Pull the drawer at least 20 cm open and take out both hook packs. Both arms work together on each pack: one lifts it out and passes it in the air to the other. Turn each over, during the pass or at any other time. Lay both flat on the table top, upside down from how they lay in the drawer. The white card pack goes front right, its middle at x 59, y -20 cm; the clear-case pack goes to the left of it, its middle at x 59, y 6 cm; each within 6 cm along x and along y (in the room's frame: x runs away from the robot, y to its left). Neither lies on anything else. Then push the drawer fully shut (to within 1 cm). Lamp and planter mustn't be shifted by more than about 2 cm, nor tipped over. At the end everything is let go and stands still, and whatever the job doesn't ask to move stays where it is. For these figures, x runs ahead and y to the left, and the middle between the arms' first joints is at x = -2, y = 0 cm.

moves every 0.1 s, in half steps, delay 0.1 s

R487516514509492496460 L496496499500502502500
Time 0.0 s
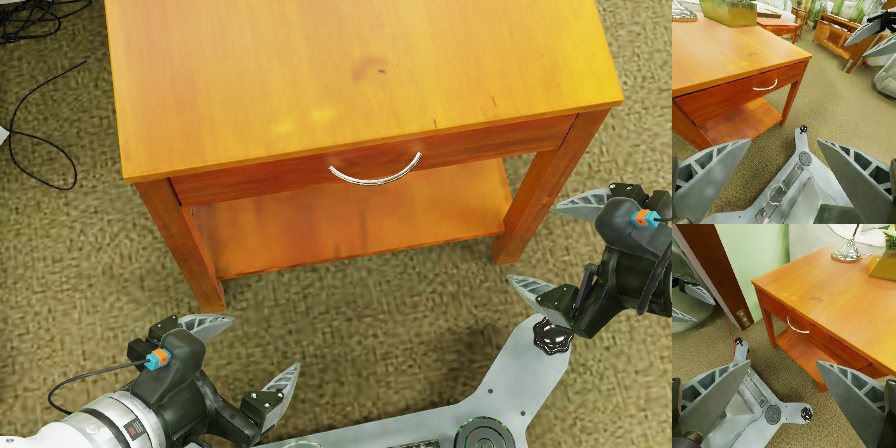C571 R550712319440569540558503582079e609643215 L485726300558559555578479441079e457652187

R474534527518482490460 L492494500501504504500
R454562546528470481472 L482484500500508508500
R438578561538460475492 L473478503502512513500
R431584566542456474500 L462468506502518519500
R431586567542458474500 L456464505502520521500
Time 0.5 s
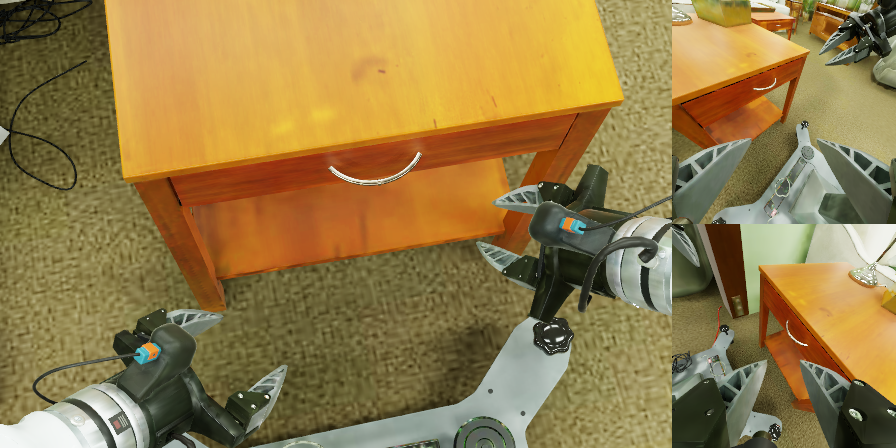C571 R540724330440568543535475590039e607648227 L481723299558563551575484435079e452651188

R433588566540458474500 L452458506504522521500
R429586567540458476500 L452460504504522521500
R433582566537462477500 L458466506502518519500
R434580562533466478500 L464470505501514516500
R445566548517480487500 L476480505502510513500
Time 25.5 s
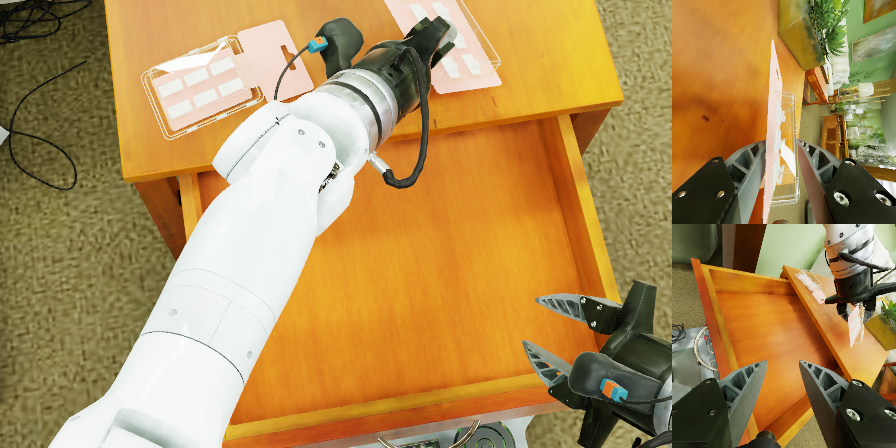C571 R551719300448565556533455583027e636607256 L533719379552548570547415523024e469652258

R522598382491556513483e461618423 L513530507
R516618422493532505500e454606427 L505514505502500500540
R510636461496510501500 L502506500500500502540
R512610500 L502504500499500506540
R507580506 L504504501496500507519
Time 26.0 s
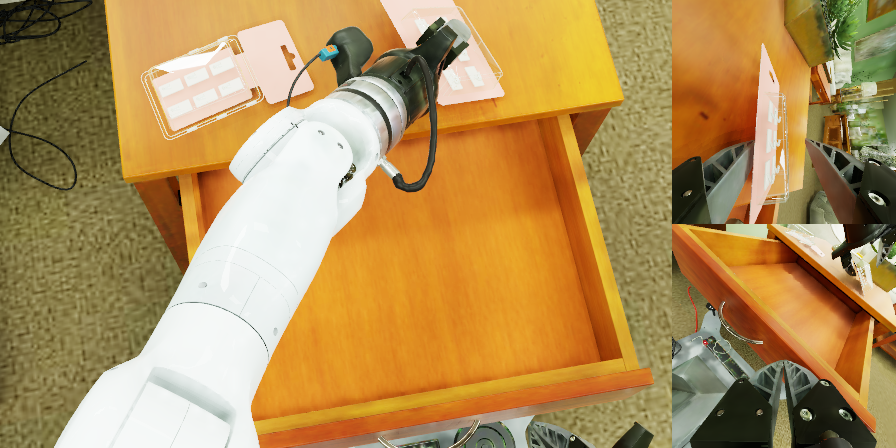C571 R553746281461564566560463571000e626632244 L535724381551549570548416524057e474648263

R505540507 L506506501496500509505
R503514505 L507504504496500509500
L507502504496502507500
L504502501496502507500
L484502490
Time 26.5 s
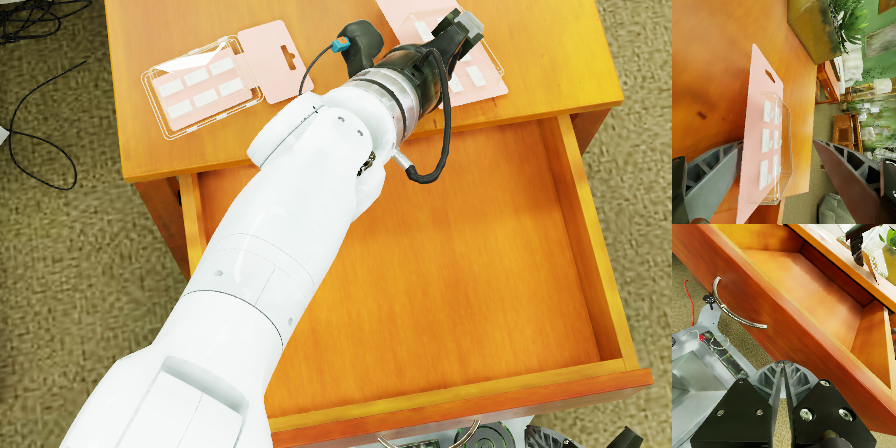C571 R554754282462564566560462571000e622637242 L535726381548556568554420527069e475647264

L467500481
L446506473
L441508468
L438458465
L434414462
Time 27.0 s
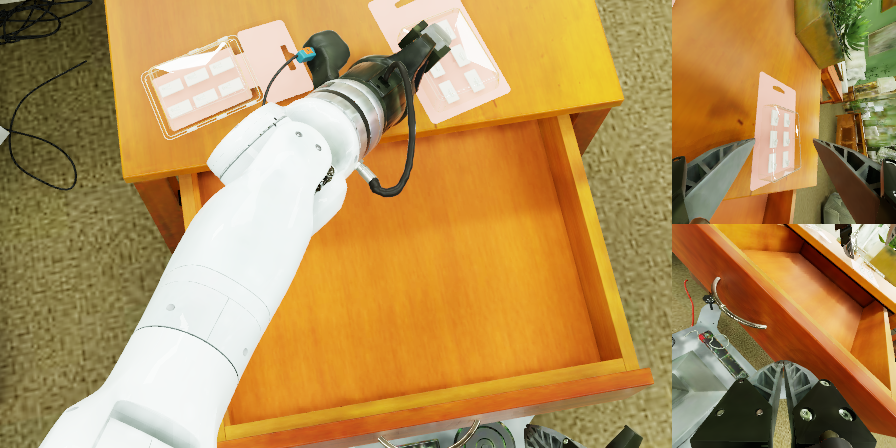C571 R554754282462564567559462571000e622637242 L525724376547557567556422527069e467652257

L461428482e470522447
L489476494e501510476
L504506493
L501504496
L499504496
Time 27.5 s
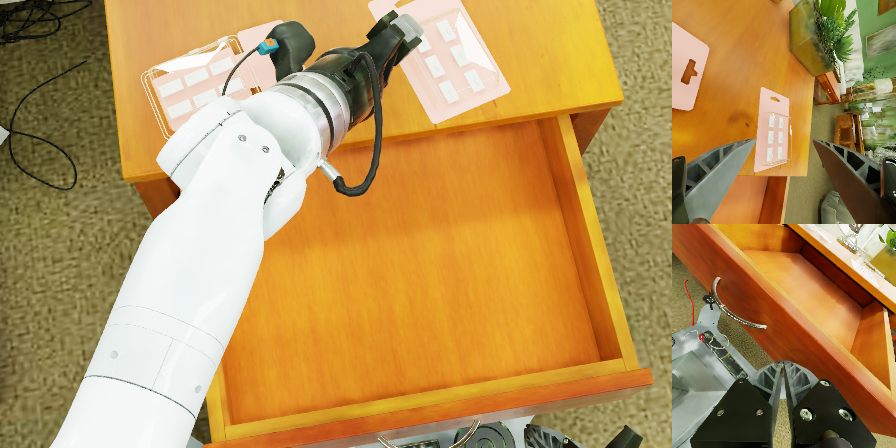C571 R554754282462564567559462571000e622637242 L519714373547556568555421527069e461656249

L499504496
hold
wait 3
R498500510
R496500522
R494498550
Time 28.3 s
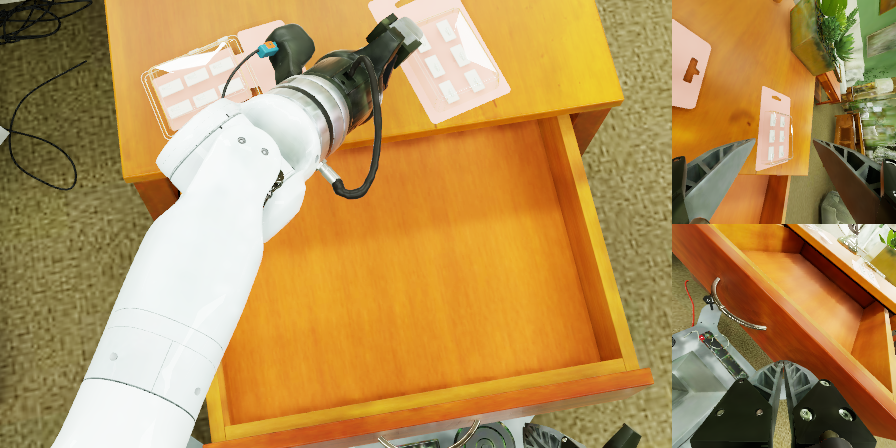C571 R554754283462564566559462571000e622638243 L519715373547557568556421527069e461656248

R490498569
R486496599
R484492627
R483488643506504499500
R483488642506504499500e482512527
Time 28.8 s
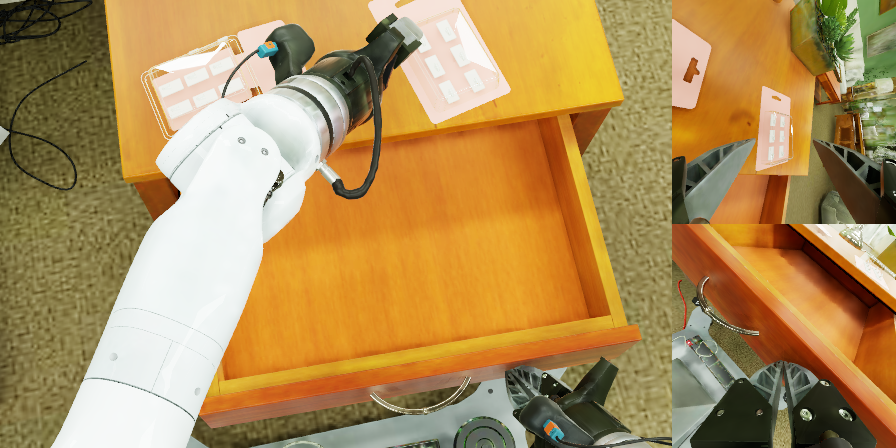C571 R550755304462566565559463572000e620639250 L519715373547557568556421527069e461656248

R480490635e479516524
R483490631
R483490631
R483490631
R483490633
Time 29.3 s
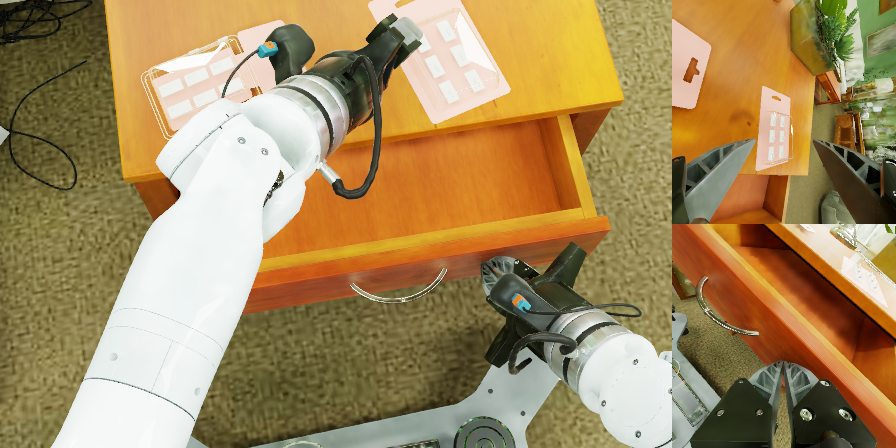C571 R545755334462565565559463572000e613643258 L519715373547557568556421527069e461656248

R483490633
R486490620
R487490603e455516532
R493492574e465512519
R498494551
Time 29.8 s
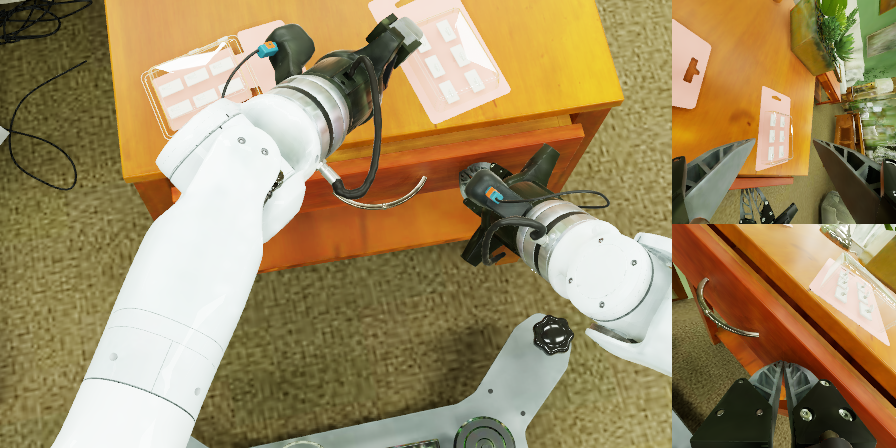C571 R541755357462565566559462571000e603646267 L519715373547557568556421527069e461656248

R499496533
R501498527
R500496518
R502496511
R505488495500500500540
